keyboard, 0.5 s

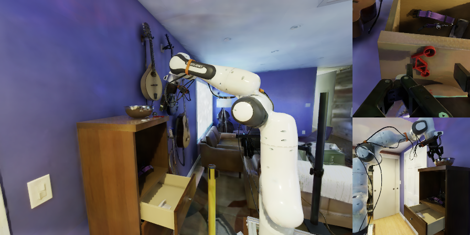R -87 49 897, -42 90 12, -25 1 -97, 59. Camera 702, 0 12 99, 100 4 0

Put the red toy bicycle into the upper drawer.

> a4 r1 w3 k1 e1
